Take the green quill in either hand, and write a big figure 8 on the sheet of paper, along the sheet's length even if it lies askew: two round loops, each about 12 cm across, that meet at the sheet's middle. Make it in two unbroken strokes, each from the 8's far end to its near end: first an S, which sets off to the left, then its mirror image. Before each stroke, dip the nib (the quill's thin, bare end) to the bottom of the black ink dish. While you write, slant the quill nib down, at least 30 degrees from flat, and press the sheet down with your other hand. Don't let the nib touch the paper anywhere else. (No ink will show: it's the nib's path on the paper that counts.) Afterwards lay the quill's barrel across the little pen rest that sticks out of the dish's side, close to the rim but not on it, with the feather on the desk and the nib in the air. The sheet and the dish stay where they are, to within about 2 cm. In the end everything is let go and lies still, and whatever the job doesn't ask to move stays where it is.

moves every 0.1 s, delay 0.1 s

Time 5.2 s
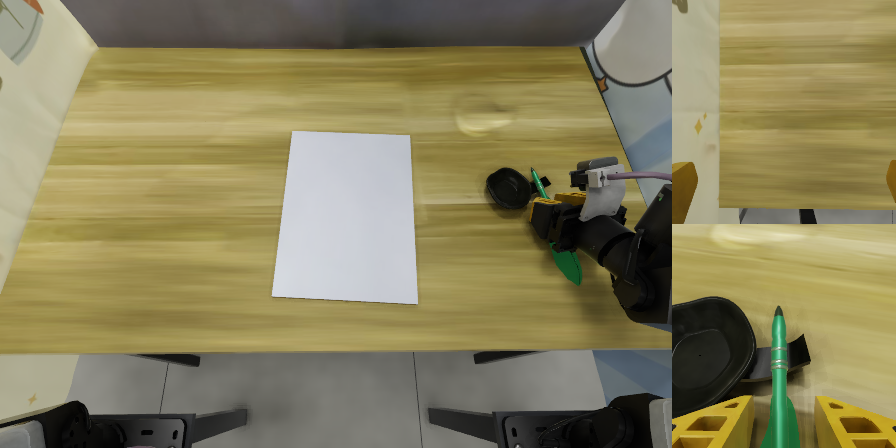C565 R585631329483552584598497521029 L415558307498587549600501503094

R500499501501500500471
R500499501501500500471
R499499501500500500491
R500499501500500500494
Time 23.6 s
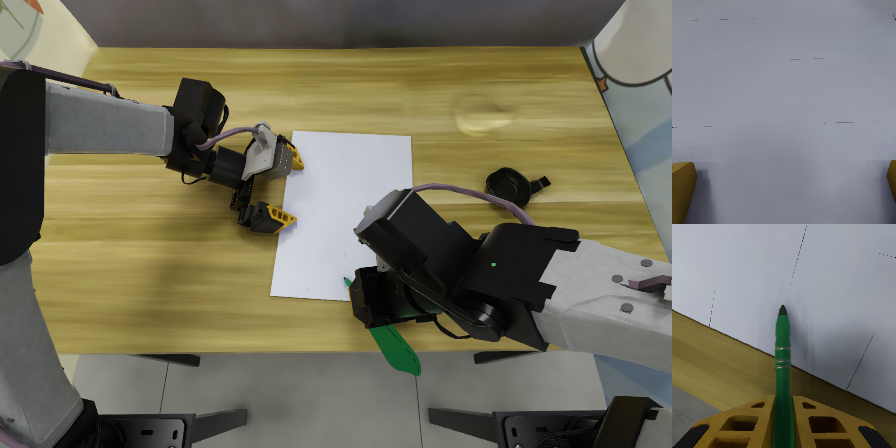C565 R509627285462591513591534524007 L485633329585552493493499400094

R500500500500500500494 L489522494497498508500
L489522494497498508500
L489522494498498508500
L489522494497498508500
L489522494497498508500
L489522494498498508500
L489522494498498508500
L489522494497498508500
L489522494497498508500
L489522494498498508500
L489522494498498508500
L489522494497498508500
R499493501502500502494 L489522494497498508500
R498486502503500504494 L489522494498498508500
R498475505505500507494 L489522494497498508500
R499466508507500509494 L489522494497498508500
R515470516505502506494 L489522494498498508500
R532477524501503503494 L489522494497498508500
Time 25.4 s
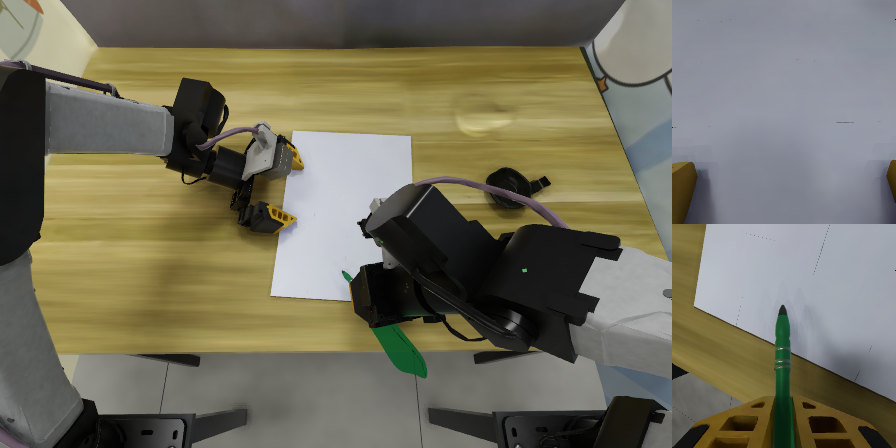C565 R509620286456588518589539525007 L485633329585552493493499400094

R545484532499504499494 L489522494497498508500
R547484534498502499494 L489522494498498508500
R545481536499500500494 L489522494498498508500
R542476540501499501494 L489522494497498508500
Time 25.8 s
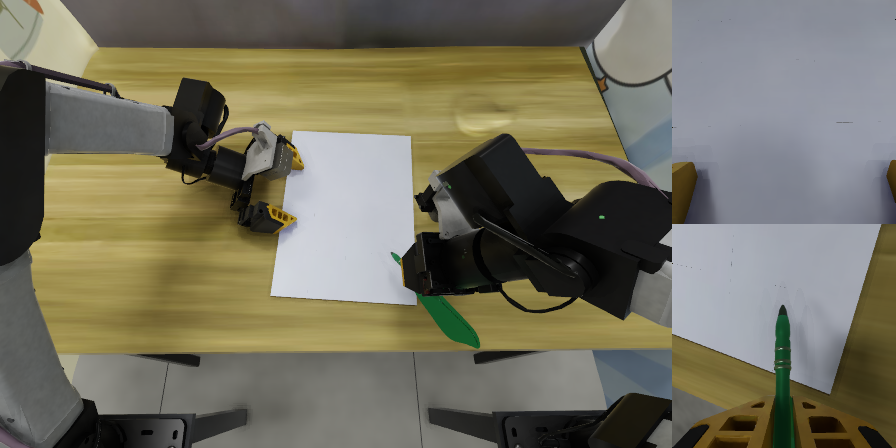C565 R527619293463592515593535513007 L485633329585552493493499400094

R543478540502499500494 L489522494497498508500
R544483541501498499494 L489522494498498508500
R547486540500498498494 L489522494498498508500
R548486541500499498494 L489522494497498508500
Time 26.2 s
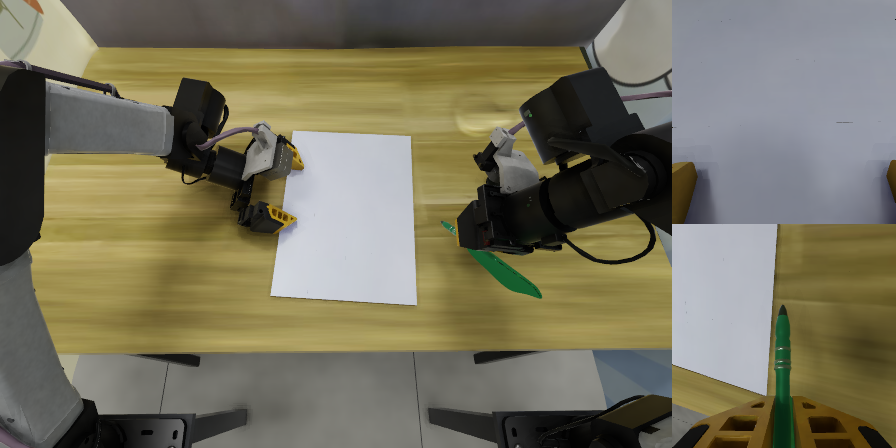C565 R545614304468594513595532505007 L485633329585552493493499400094

R550486541500499498494 L489522494497498508500
R551487542500499497494 L489522494498498508500
R547494539500499497494 L489522494498498508500
R544500536501499497494 L489522494497498508500
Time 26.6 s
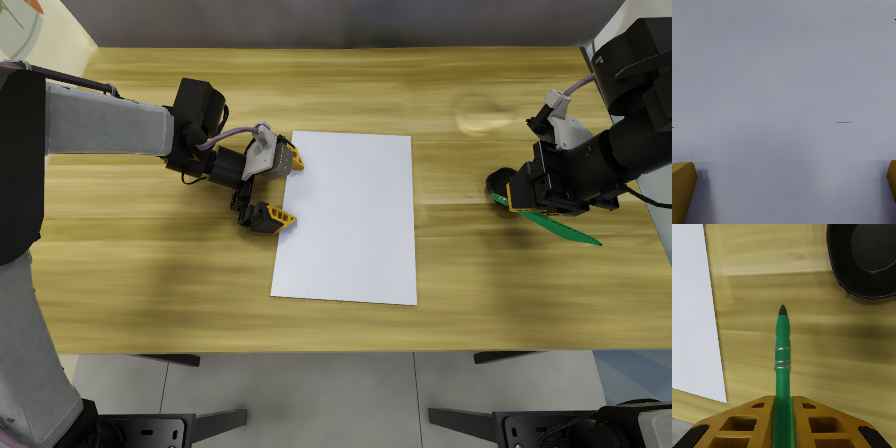C565 R562611314472595510596529498007 L485633329585552493493499400094

R533512527501498497494 L489522494497498508500
R525522521501498497494 L489522494498498508500
R515525515501498498494 L489522494498498508500
R511525509 L489522494497498508500
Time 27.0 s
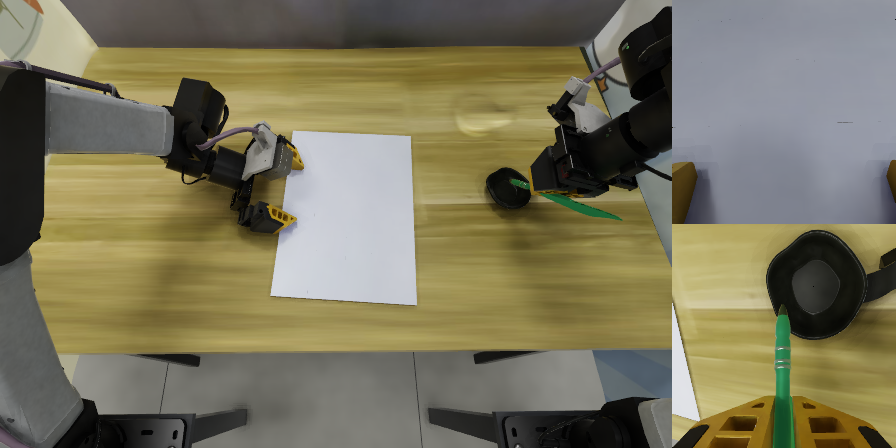C565 R571615322474596509596527498007 L485633329585552493493499400094

R508519503 L489522494497498508500
R507513501 L489522494498498508500
R506508502 L489522494498498508500
R506507503 L489522494497498508500
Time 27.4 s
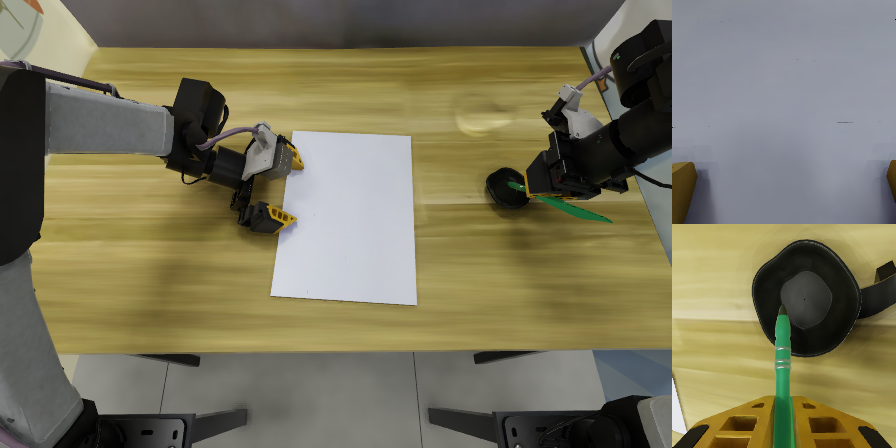C565 R571619323474596509596527499007 L485633329585552493493499400094

R506507503 L489522494497498508500
R505506502 L489522494497498508500
R503503501 L489522494498498508500
R502501501 L489522494498498508500
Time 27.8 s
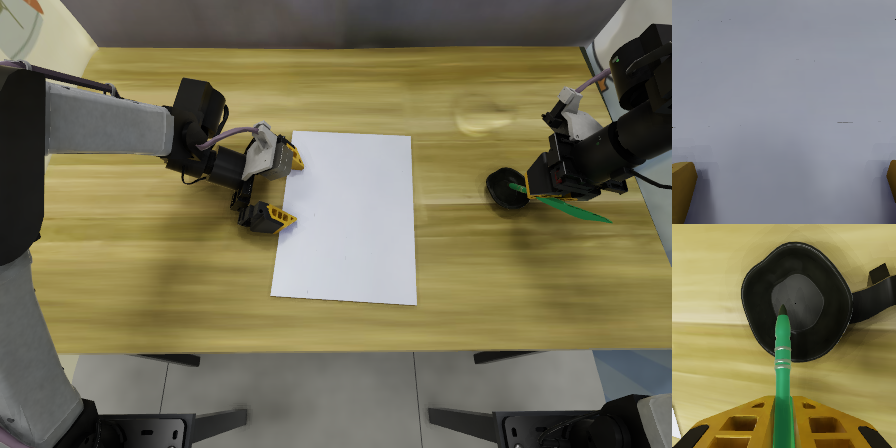C565 R573620323474596509597526498007 L485633329585552493493499400094

L489522494497498508500
L489522494497498508500
L489522494498498508500
L489522494498498508500
R500502500 L489522494497498508500
R501505499498500500494 L489522494497498508500
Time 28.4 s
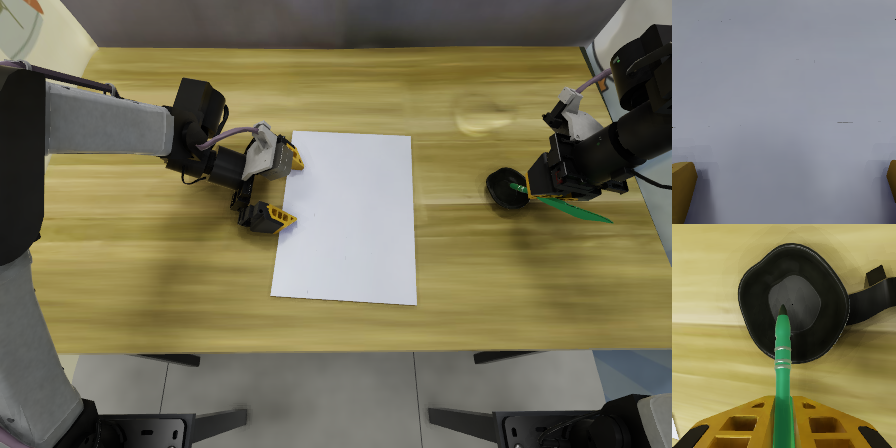C565 R573621323474596509597526499007 L485633329585552493493499400094

R501506498 L489522494498498508500
R502506497497500499494 L489522494498498508500
R501504497 L489522494497498508500
R501504497498500499494 L489522494497498508500
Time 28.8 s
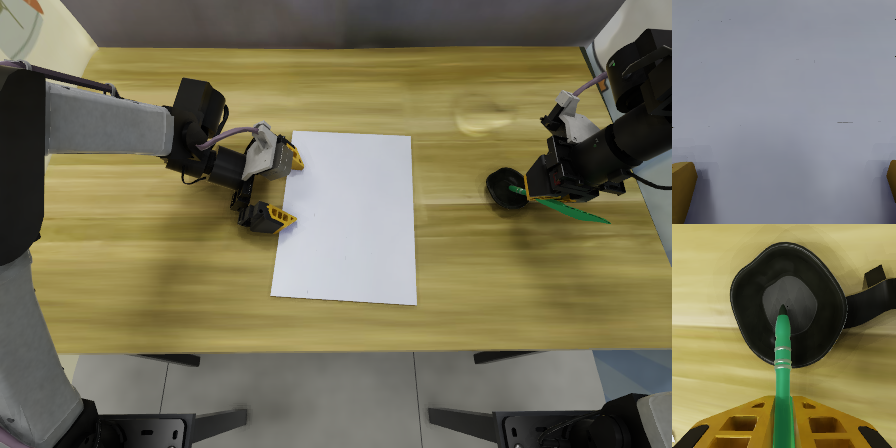C565 R573622323475596507597525498007 L485633329585552493493499400094

R500505497 L489522494498498508500
R500505497497500500494 L489522494498498508500
R499505497 L489522494497498508500
R499505497 L489522494497498508500
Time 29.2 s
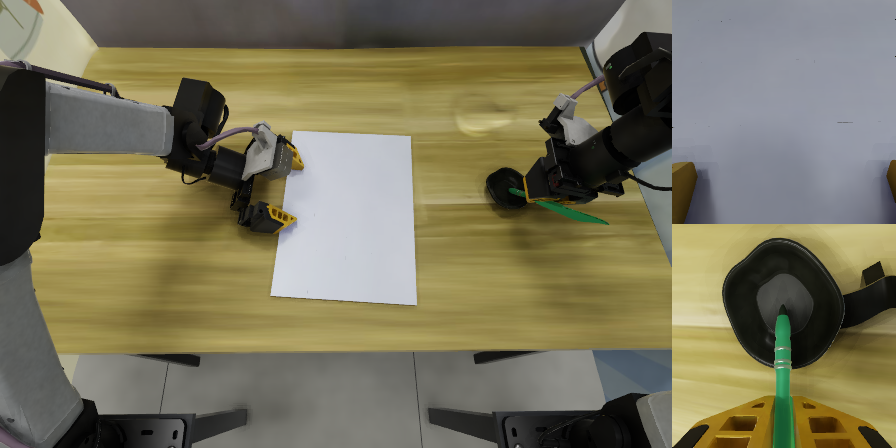C565 R574624323475597505597525498007 L485633329585552493493499400094

R499504497498500500494 L489522494498498508500
R499505497 L489522494498498508500
R500500500500500500494 L489522494497498508500
L489522494497498508500
L489522494498498508500
L489522494498498508500
R500493501502500500494 L489522494497498508500
R500487502505500499494 L489522494497498508500
R498475505509500499494 L489522494498498508500
R495464507513500499494 L489522494498498508500
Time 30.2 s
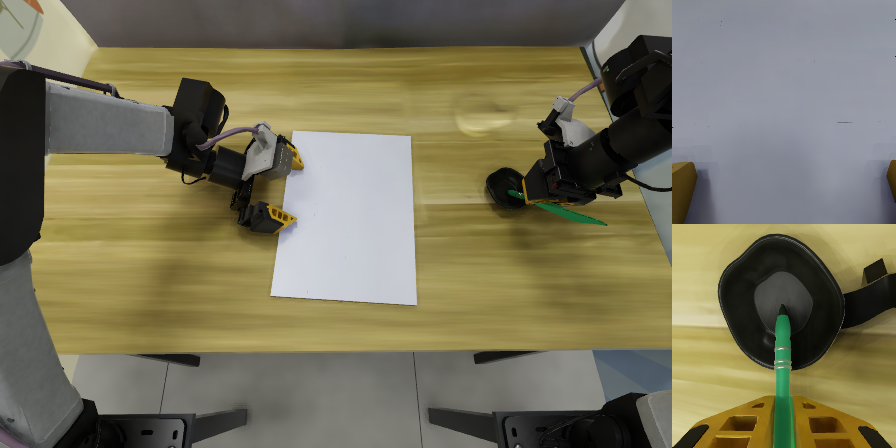C565 R574624323475597506597525498007 L485633329585552493493499400094

R477465512512502499494 L489522494497498508500
R460472516509503500494 L489522494497498508500
R444483519504504501494 L489522494498498508500
R440484523502507502494 L489522494498498508500
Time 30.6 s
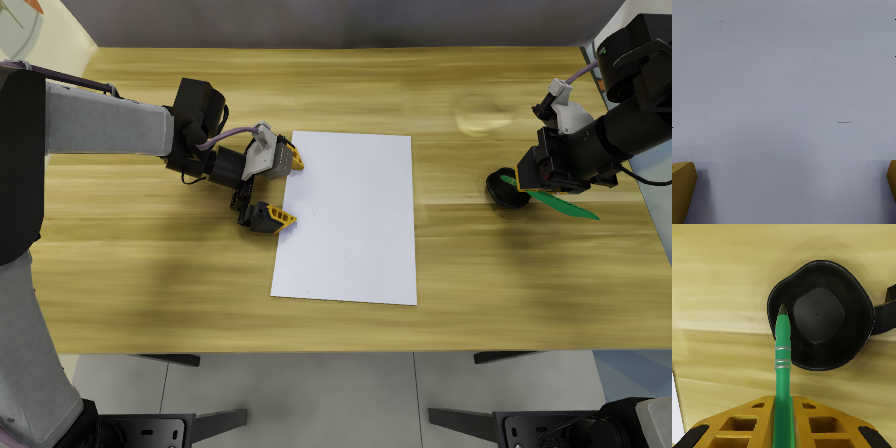C565 R566618325476596513597524502007 L485633329585552493493499400094

R438488527501509502494 L489522494497498508500
R438493525499510502494 L489522494497498508500
R438494524499510501494 L489522494498498508500
R438493524499510501494 L489522494498498508500
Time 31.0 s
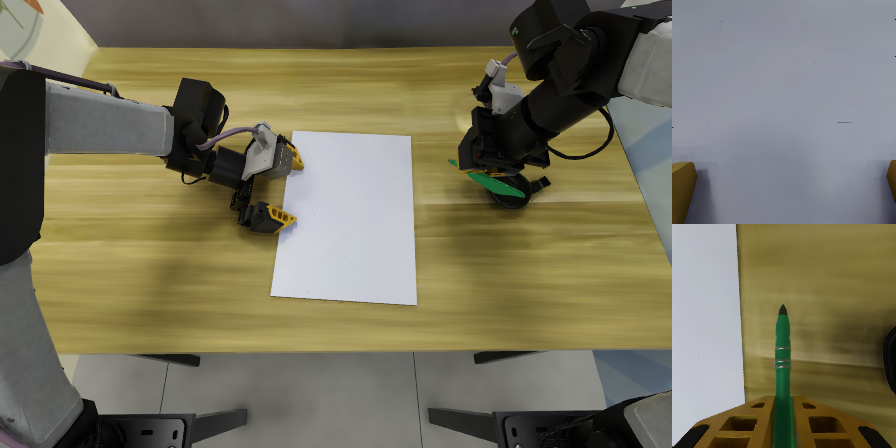C565 R543617333475596513597525499007 L485633329585552493493499400094

R437492524499511502494 L489522494497498508500
R437493522499511502494 L489522494497498508500
R439494520498510502494 L489522494498498508500
R440495519498509501494 L489522494498498508500
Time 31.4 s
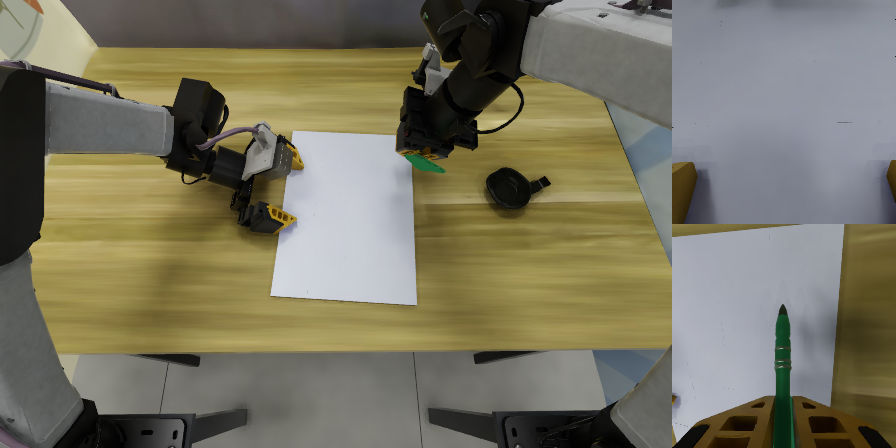C565 R525617339475596513596526494007 L485633329585552493493499400094

R454502515497508500494 L489522494497498508500
R466508511497507499494 L489522494497498508500
R482512505496506498494 L489522494498498508500
R489512503497505498494 L489522494498498508500
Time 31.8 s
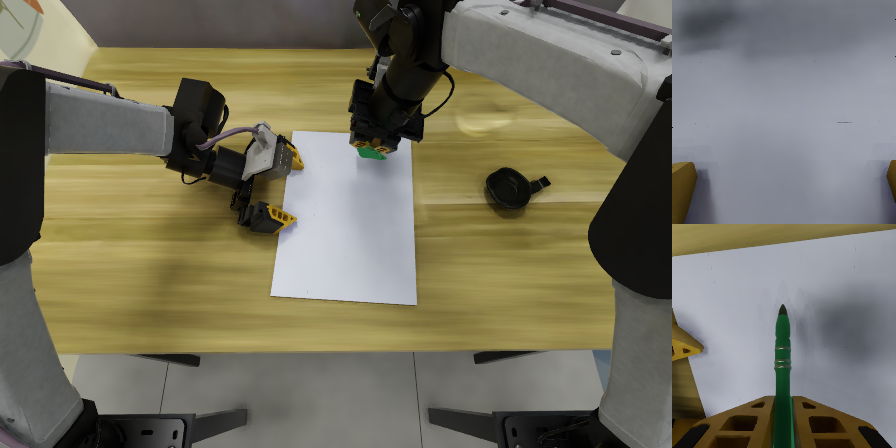C565 R511620343476597510596525488007 L485633329585552493493499400094

R493504501499503499494 L489522494497498508500
R493498501 L489522494497498508500
R493493501 L489522494498498508500
R493493501 L489522494498498508500
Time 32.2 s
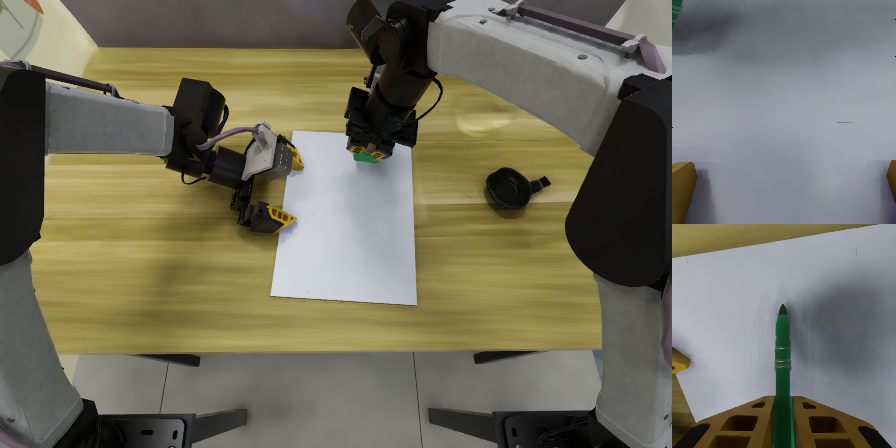C565 R511624343478597507596522485007 L485633329585552493493499400094

R493493501 L489522494497498508500
R493493501 L489522494497498508500
R494494501 L489522494498498508500
R496497500 L489522494498498508500
L489522494497498508500
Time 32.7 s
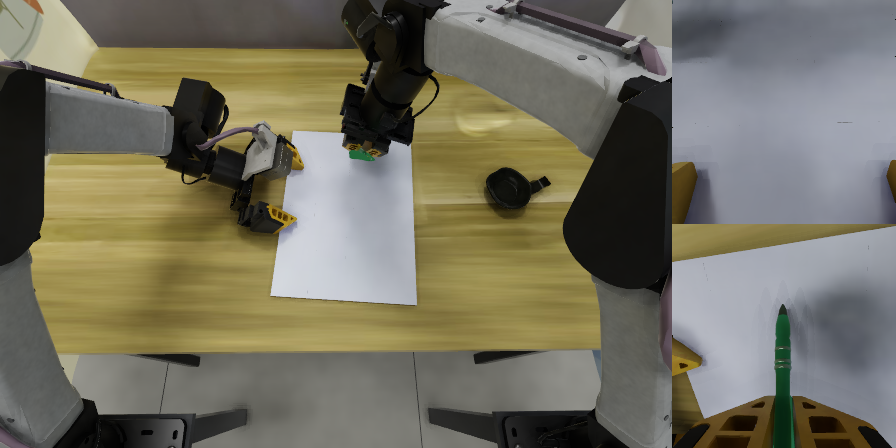C565 R509622343478597509596523485007 L485633329585552493493499400094

L489522494497498508500
L489522494498498508500
R500502500 L489522494498498508500
R500504500501500501494 L489522494497498508500
R500507499 L489522494497498508500
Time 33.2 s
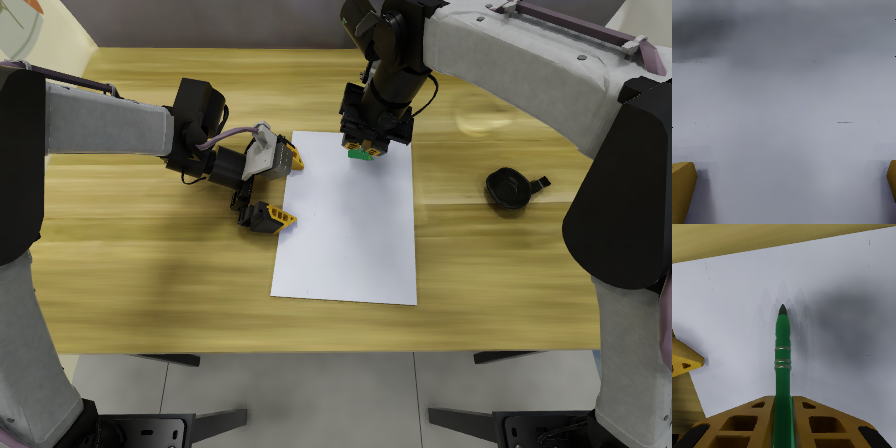C565 R509622344478597509596523485007 L485633329585552493493499400094

R501510498501500501494 L489522494498498508500
R503512494500500501494 L489522494498498508500
R503509494 L489522494497498508500
R503505494501500501494 L489522494497498508500
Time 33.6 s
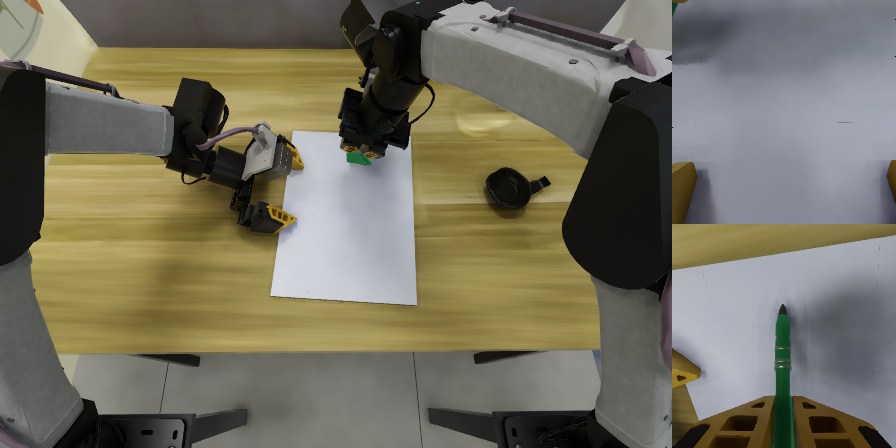C565 R508625345477597511596525485007 L485633329585552493493499400094

R503503494 L489522494498498508500
R503502494 L489522494498498508500
R503502494 L489522494497498508500
R503501494 L489522494497498508500
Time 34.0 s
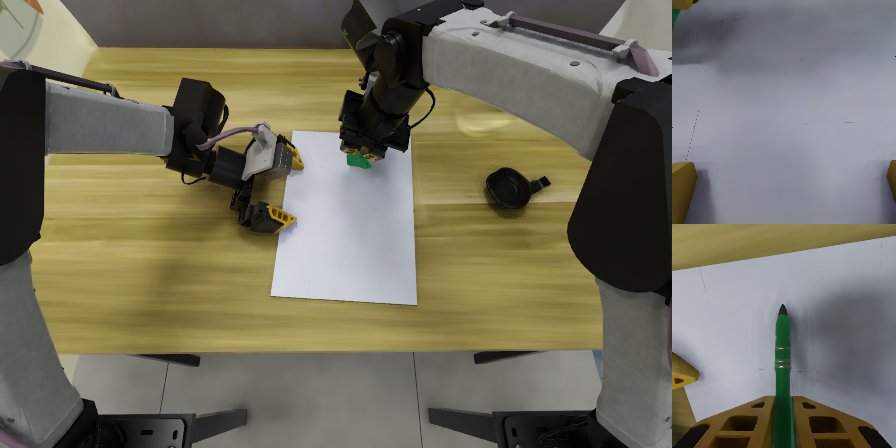C565 R508626345476596513596526485007 L485633329585552493493499400094

R503501494500500501494 L489522494498498508500
R503500493 L489522494498498508500
R503500494 L489522494497498508500
R503499494 L489522494497498508500
R503500494500500500494 L489522494498498508500
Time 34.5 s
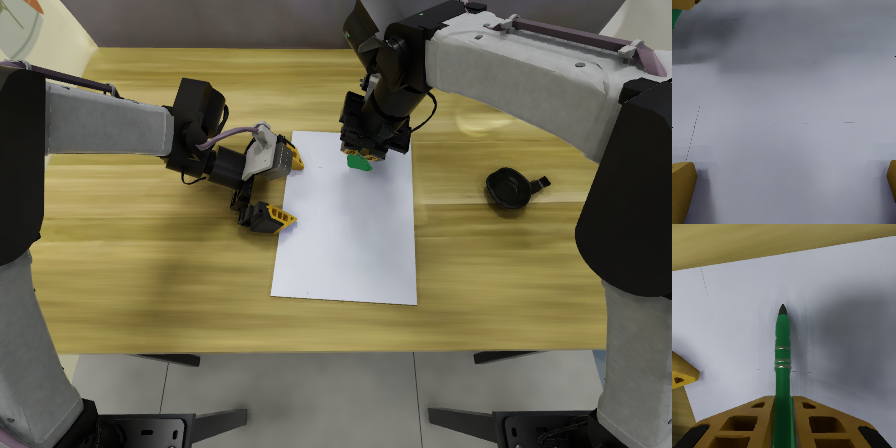C565 R508626344475596514595527486007 L485633329585552493493499400094

R503499494 L489522494498498508500
R503499494 L489522494497498508500
R503499495 L489522494497498508500
R502499495 L489522494498498508500
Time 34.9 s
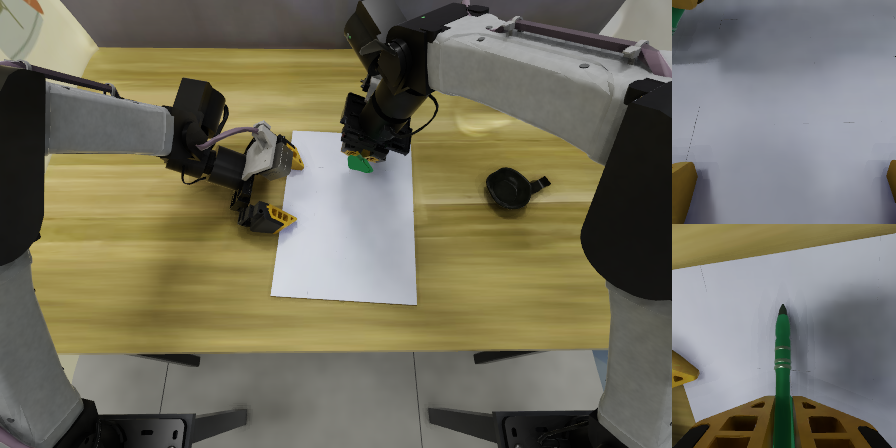C565 R508626344475596515595527486007 L485633329585552493493499400094

R505499496500501501494 L489522494498498508500
R507499496 L489522494497498508500
R511500496500502501494 L489522494497498508500
R514500496500503501494 L489522494498498508500
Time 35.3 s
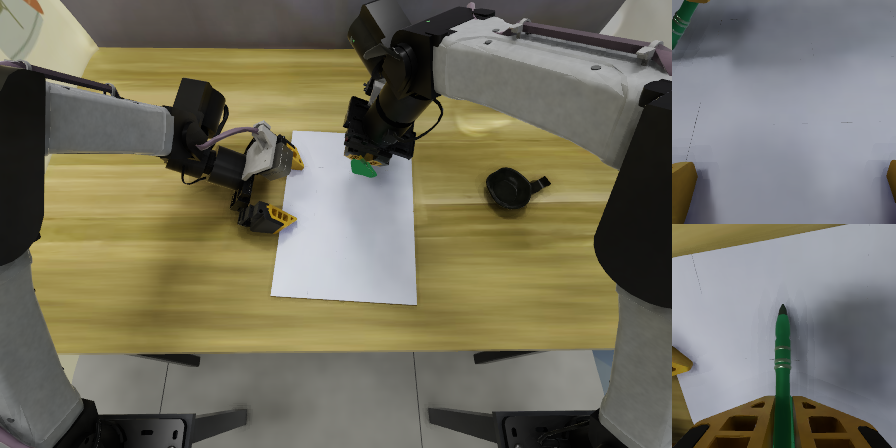C565 R510626342475596515595527486007 L485633329585552493493499400094

R518499493500503500494 L489522494498498508500
R522499492500504500494 L489522494497498508500
R523499491500504500494 L489522494497498508500
R522499490500504501494 L489522494498498508500
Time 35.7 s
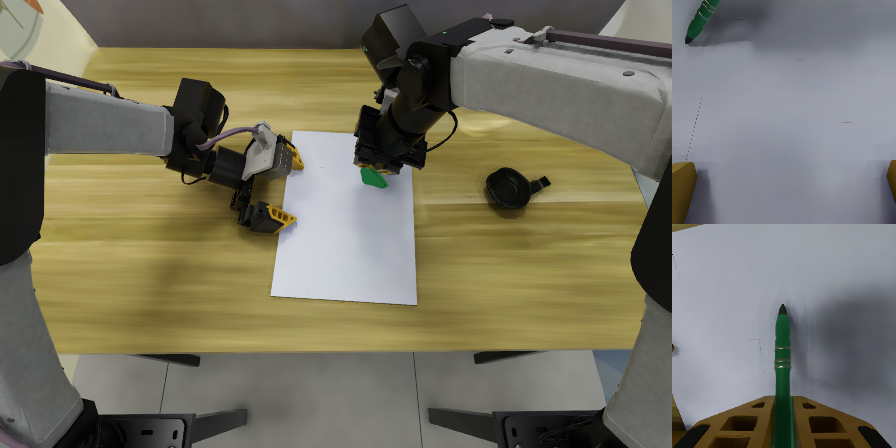C565 R514626338475596515595527485007 L485633329585552493493499400094

R519499487 L489522494498498508500
R517499485 L489522494497498508500
R513498483499501500494 L489522494497498508500
R510498482498500499494 L489522494498498508500
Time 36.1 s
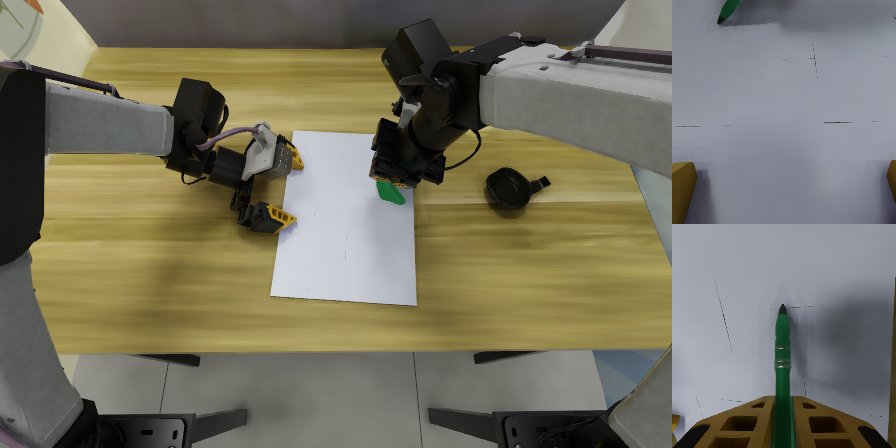C565 R520626331476596515595527483007 L485633329585552493493499400094

R505497482497499499494 L489522494498498508500
R502496481496498498494 L489522494497498508500
R497496481496497498494 L489522494497498508500
R493496481496495498494 L489522494498498508500
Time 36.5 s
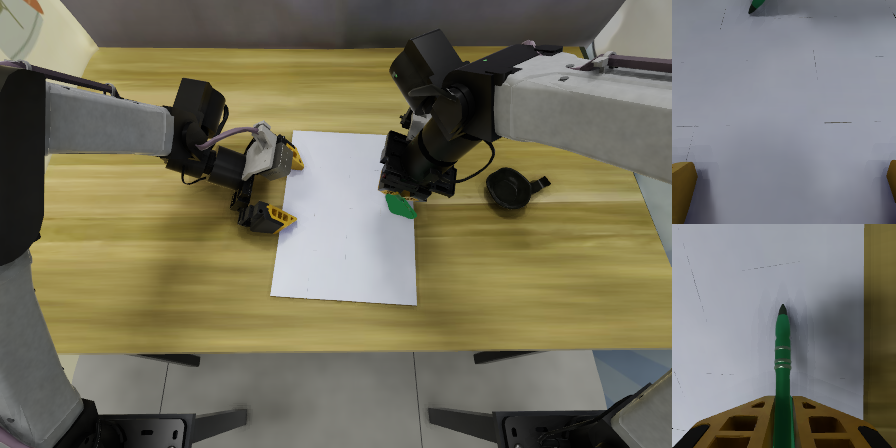C565 R522625325478597511596524483007 L485633329585552493493499400094

R489497481497495499494 L489522494498498508500
R487497482498494500494 L489522494497498508500
R484497483500493501494 L489522494497498508500
R482497483500493501494 L489522494498498508500
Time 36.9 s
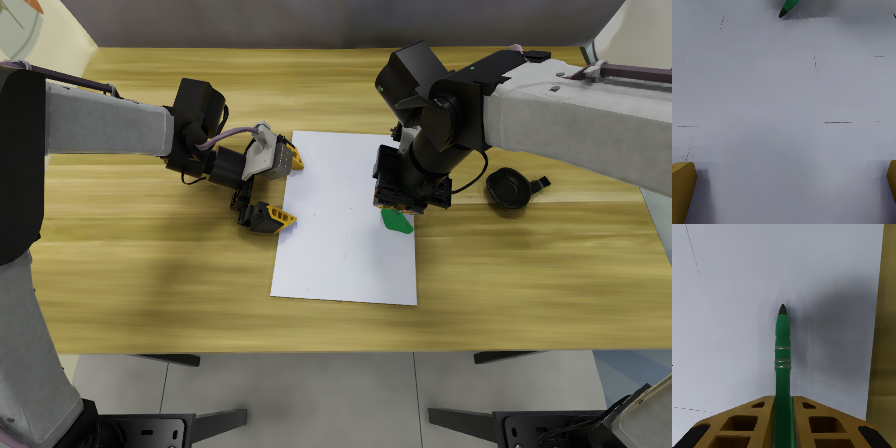C565 R520625319480598506597520487007 L485633329585552493493499400094

R479498485501493502494 L489522494498498508500
R479498488502493503494 L489522494497498508500
R478499491504494505494 L489522494497498508500
R476500494505494506494 L489522494498498508500
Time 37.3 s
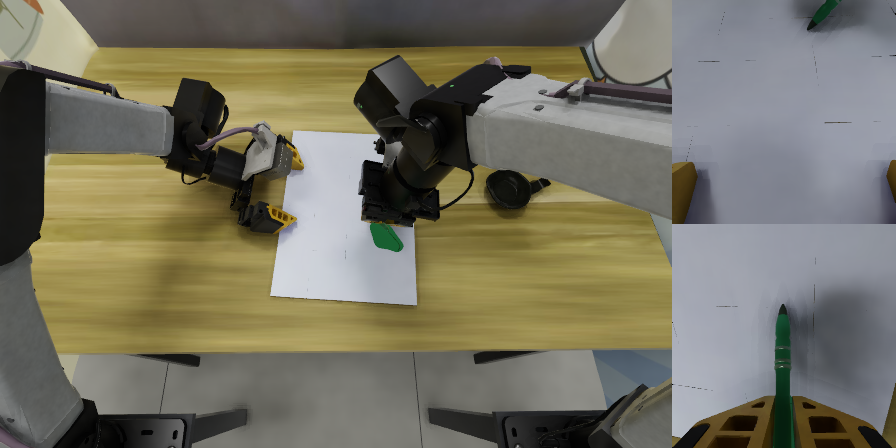C565 R515625314480598506598520494007 L485633329585552493493499400094

R474501495506493507494 L489522494498498508500
R473501496506493508494 L489522494497498508500
R474501494506493508494 L489522494497498508500
R474500492505493507494 L489522494498498508500
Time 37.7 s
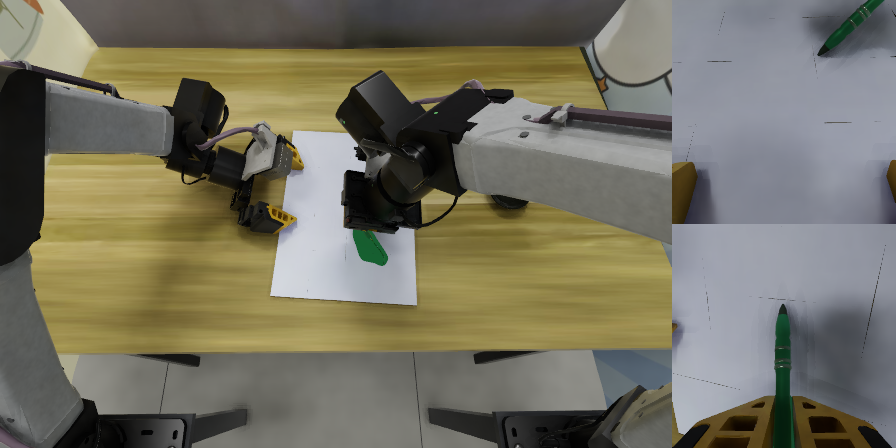C565 R508626313474596512597526502007 L485633329585552493493499400094

R473500488504492507494 L489522494498498508500
R474499485503492506494 L489522494497498508500
R477499483502492505494 L489522494497498508500
R479499481501492505494 L489522494498498508500
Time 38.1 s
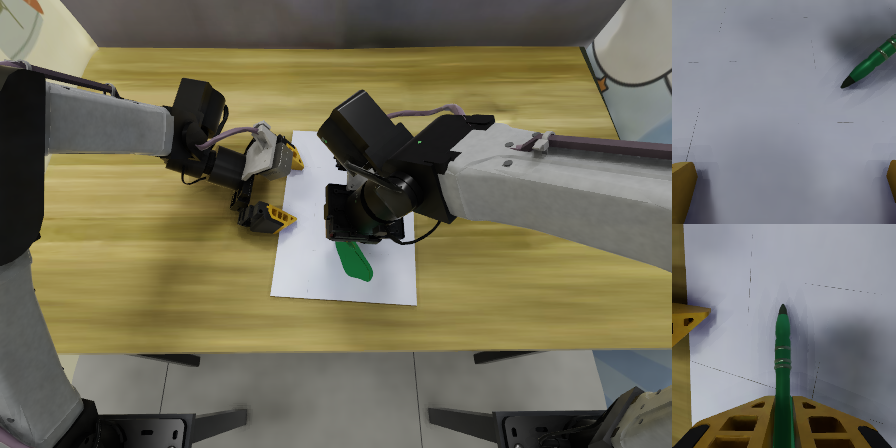C565 R501627310469594515595530510007 L485633329585552493493499400094

R482498480500492504494 L489522494498498508500
R484498478499492503494 L489522494497498508500
R487497476498492501494 L489522494497498508500
R489496475497492500494 L489522494498498508500
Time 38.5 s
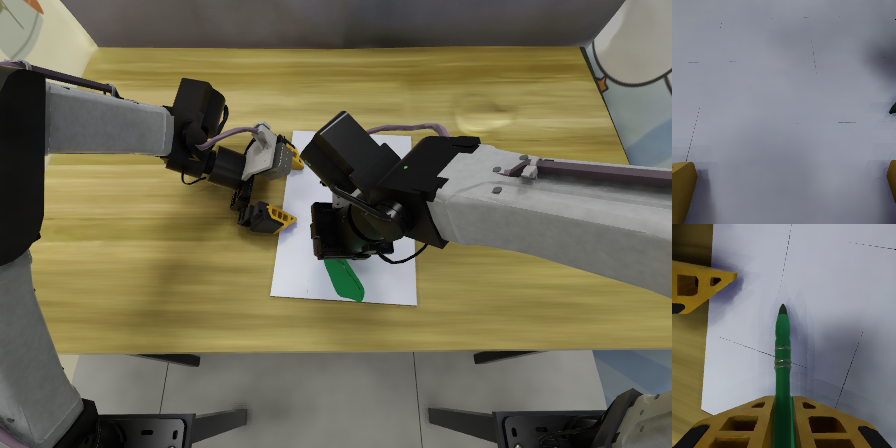C565 R496627303466593514593531518007 L485633329585552493493499400094

R493495475496493499494 L489522494498498508500
R496495476496494498494 L489522494497498508500
R500495477496494499494 L489522494497498508500
R503495478496495499494 L489522494498498508500
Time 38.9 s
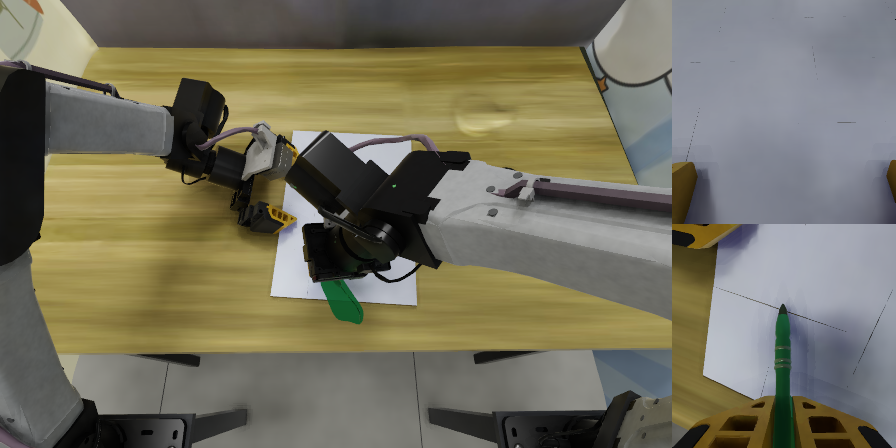C565 R496626296469595509593528522007 L485633329585552493493499400094

R508496477496496500494 L489522494498498508500
R512496479497497500494 L489522494497498508500
R517497481497498501494 L489522494497498508500
R517497484 L489522494498498508500
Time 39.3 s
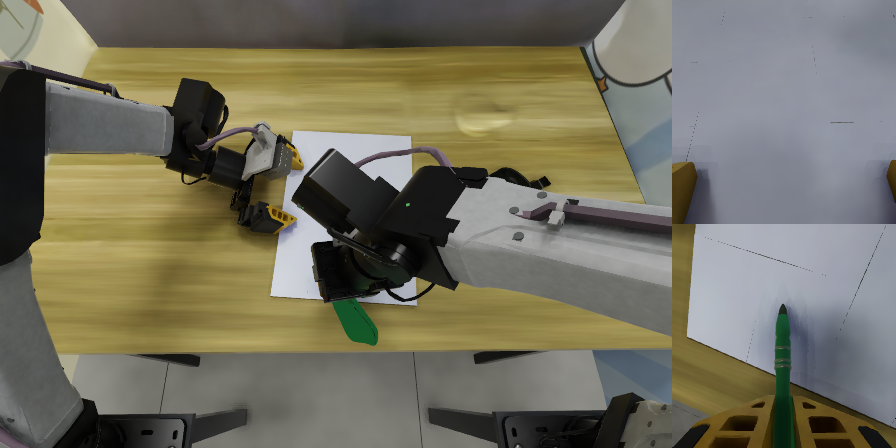C565 R500626289472596506594526524007 L485633329585552493493499400094

R512498489 L489522494498498508500
R511498493499500501494 L489522494497498508500
R510499496499501501494 L489522494497498508500
R509498497 L489522494498498508500
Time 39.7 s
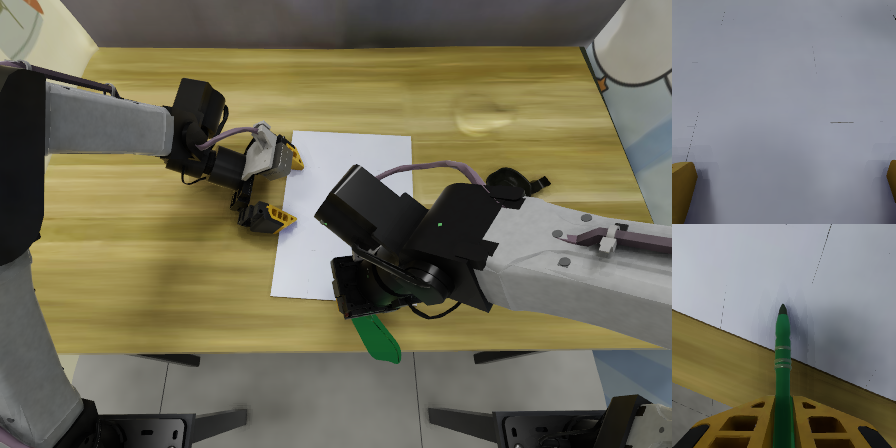C565 R506626285473596505594525524007 L485633329585552493493499400094

R508499499 L489522494498498508500
R508499500499502502494 L489522494497498508500
R508499501500502502494 L489522494497498508500
R508499502500502502494 L489522494498498508500
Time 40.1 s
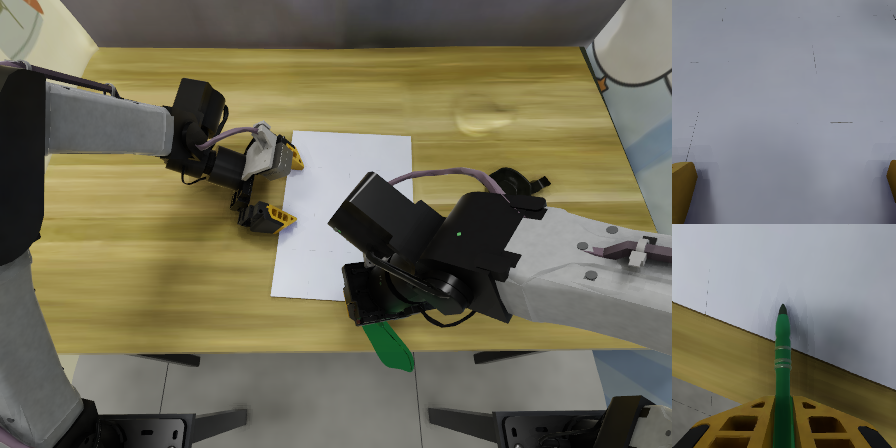C565 R509626283473596504594525523007 L485633329585552493493499400094

R508499503500502502494 L489522494498498508500
R505499504 L489522494497498508500
R502499505 L489522494497498508500
R499499505 L489522494498498508500
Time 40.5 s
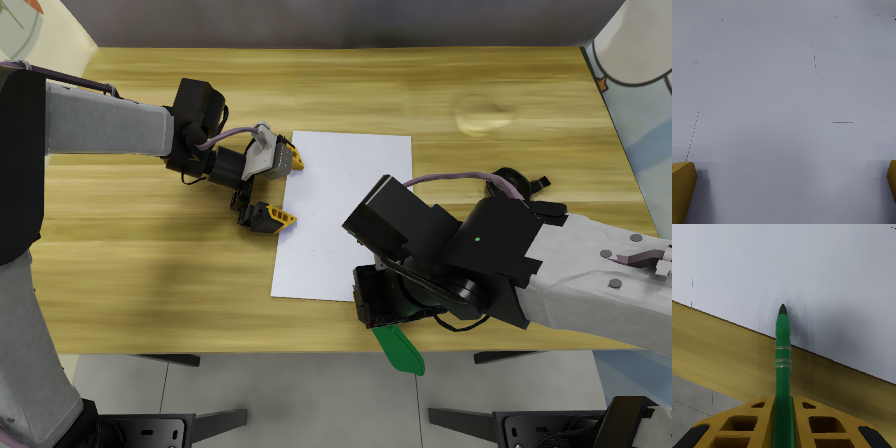C565 R512626283473596504594526522007 L485633329585552493493499400094

R499499505 L489522494498498508500
R499499505 L489522494497498508500
R500500500500500500494 L489522494497498508500
L489522494498498508500
L489522494498498508500
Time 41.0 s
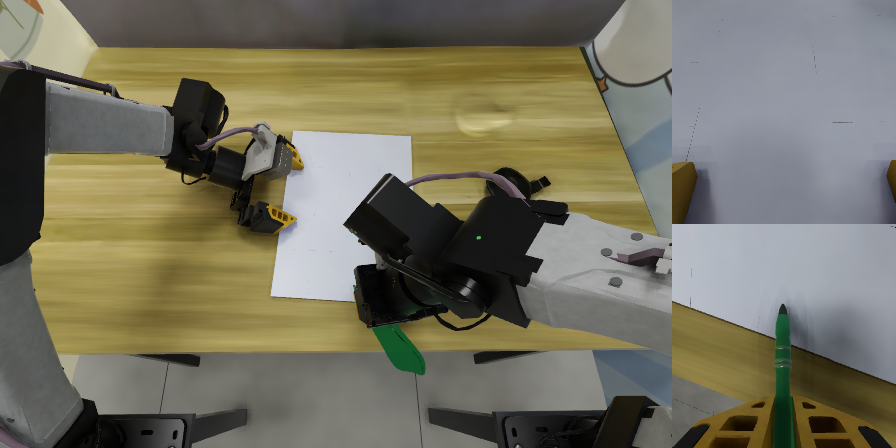C565 R512626283472596504594526521007 L485633329585552493493499400094

L489522494497498508500
L489522494497498508500
L489522494498498508500
L489522494498498508500
L489522494497498508500
L489522494497498508500
L489522494498498508500
L489522494498498508500
L489522494497498508500
R499493502502500502494 L490519495497498508500
R498486502503500504494 L492516495498498508500
R499476505506500507494 L494512496498498508500
R499467508509500510494 L496508497498498508500
R512470514513500508494 L498503498498498508500
R526478522515499505494 L499498500498498508500
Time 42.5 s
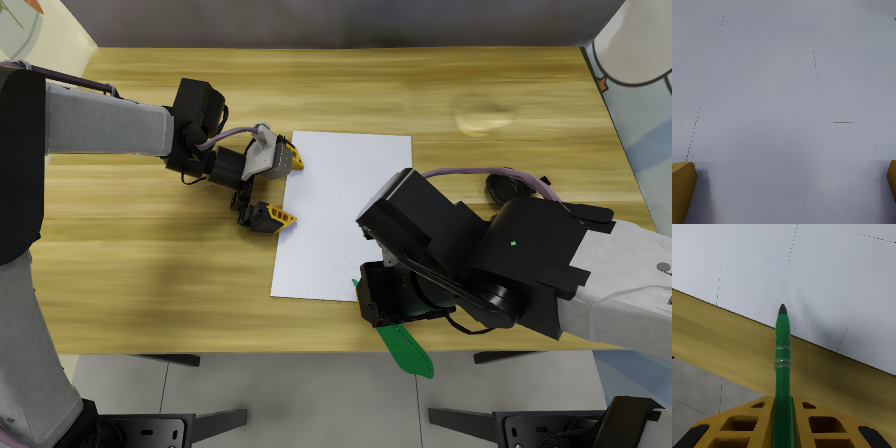C565 R513618283465593511592532523007 L485633329585552493493498400094

R542489530519499501494 L501493502499498508500
R550495535521497499494 L504487503500498506500
R556497536523496497494 L508481504500498505500
R556497537523494496494 L510475505500498504500
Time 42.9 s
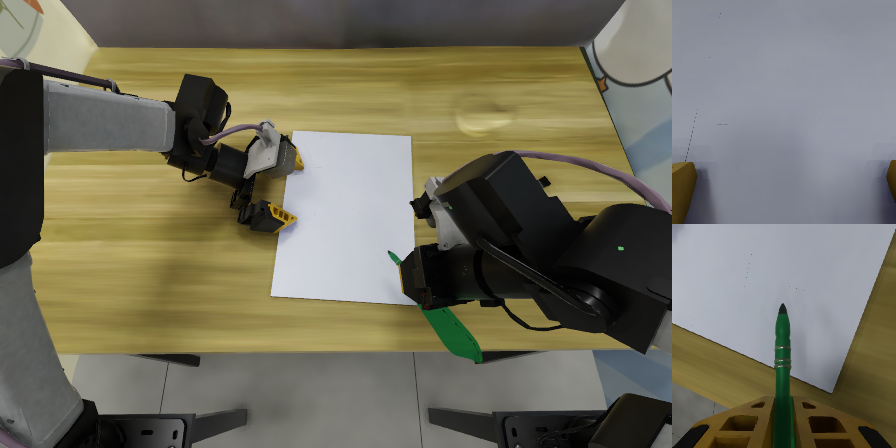C565 R529617294464589529592530525007 L485633329582556492494496400094

R556497536523493494494 L512466505
R556497534523492494494 L512458504
R554497532523491494494 L505448505504499498500
R552496531522490495494 L498442507505500497500
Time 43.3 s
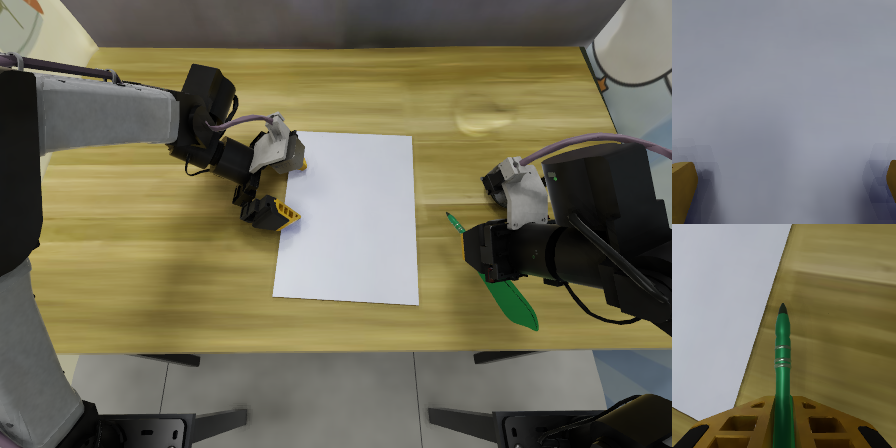C565 R548617305469582548594520527007 L486630329579560490495491401094

R550496530521489495494 L487440508506500496500
R549497529521488495494 L477441510508500495500
R547499529521488495494 L466446511510500495500
R546502527519488496494 L462450511511501494500
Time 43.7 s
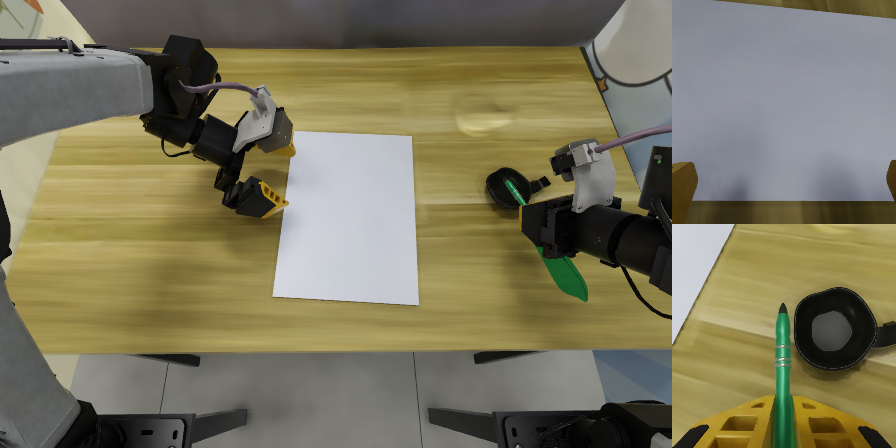C565 R572616319474568568595506530007 L479617329578561489497486401094

R538506524517488497494 L465455510512503494500
R531509521516488497494 L468459510513503494500
R517516514511489499494 L480467509513503494500
R508522508507490500494 L488474507511503494500
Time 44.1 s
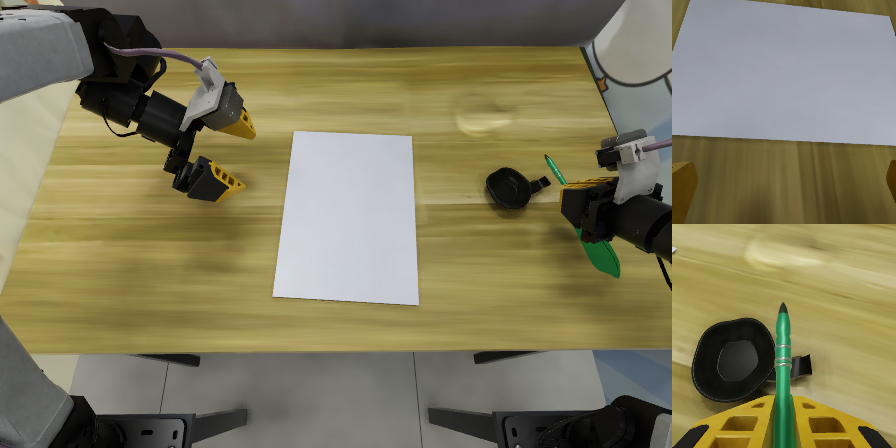C565 R586618327475558578594496533007 L467610330579561490497488401094

R500523503504492501494 L497478504509503495500
R498522501503494502494 L501481504507502495500
R497513500502495502494 L503483504506501495500
R497506500501496502494 L503484503505500495500
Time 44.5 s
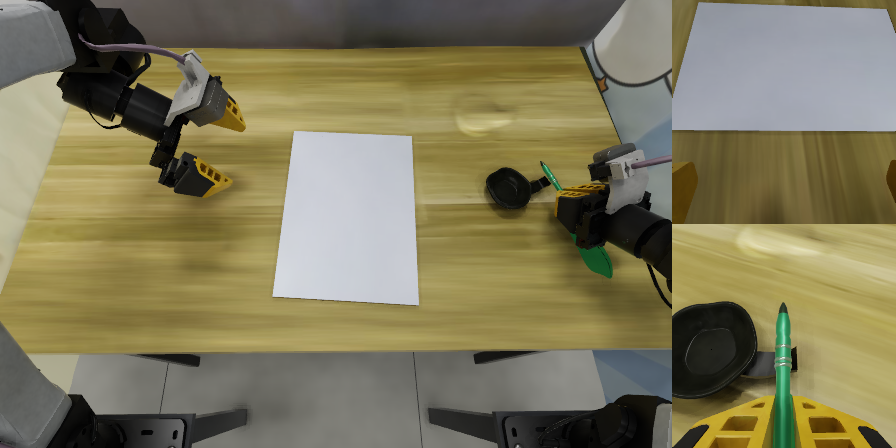C565 R587626328472555579593494537007 L465608331579561491494492400094

R497500501502497501494 L503484503504499495500
R498499502502497501494 L503484503504499495500
R498499502501497502494 L502485502503499496500
R498499502501497502494 L501487502503499497500
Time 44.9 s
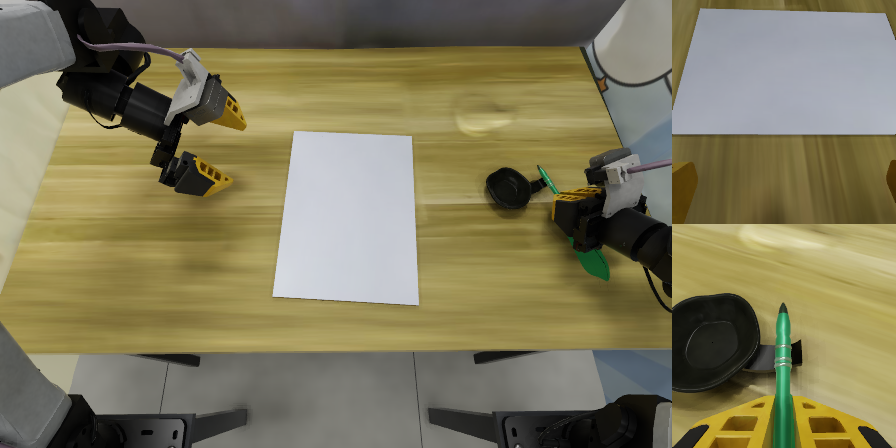C565 R587627328471555578592495538007 L465608331580559491494493400094

R499498503 L500488502503500498500
R500497503 L500491502
R501496504 L500495501
R502496504
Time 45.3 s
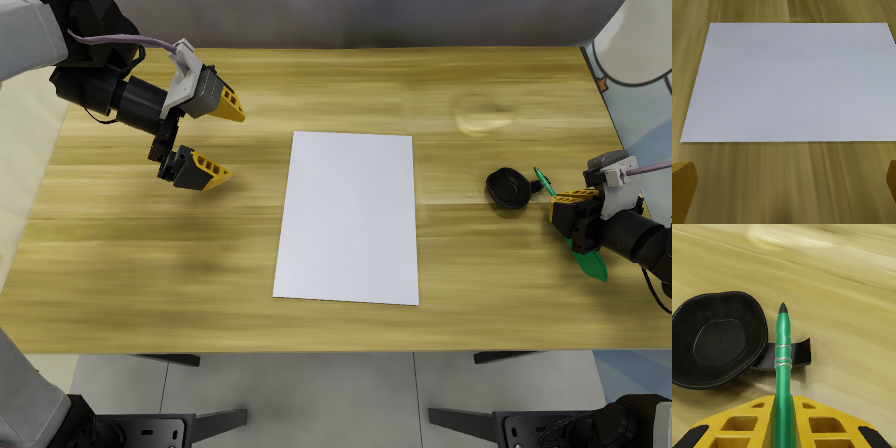C565 R586628327468554578591496540007 L466605332581558493494496400094

R502497504
R502498503
hold
hold
